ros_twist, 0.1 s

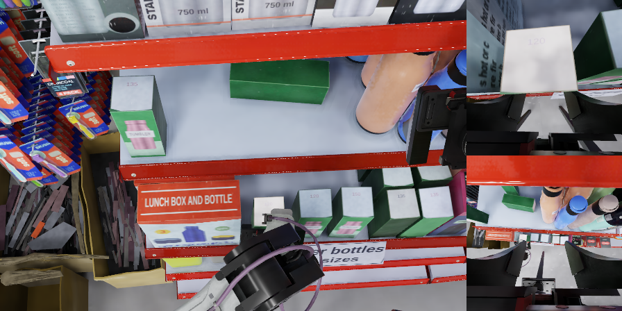R 274 -273 296, 83 1 -56, 0 -100 -1, 87. L 269 -74 -220, 87 -10 -48, -13 -99 -4, 82. Camera 18 32 884, 38 -4 -93, -11 -99 0

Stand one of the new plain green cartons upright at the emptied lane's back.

right_twist: {linear: {x: 0.000, y: 0.000, z: 0.000}, angular: {x: 0.00, y: 0.00, z: 0.00}}
right_gripper: {position: 0.087}
left_twist: {linear: {x: -0.040, y: -0.003, z: -0.010}, angular: {x: 0.00, y: 0.00, z: 0.00}}
left_gripper: {position: 0.082}
